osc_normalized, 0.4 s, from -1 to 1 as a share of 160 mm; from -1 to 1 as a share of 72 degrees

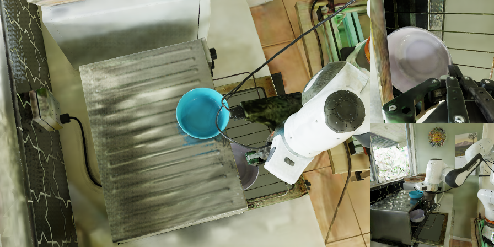R 444 297 195, 24 3 -97, -96 -12 -25, 3. Camera 636 445 1153, -3 -26 -96, -99 12 0

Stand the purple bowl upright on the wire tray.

[0.002, -0.002, -0.001, 0.003, -0.003, 0.002, 0.40]
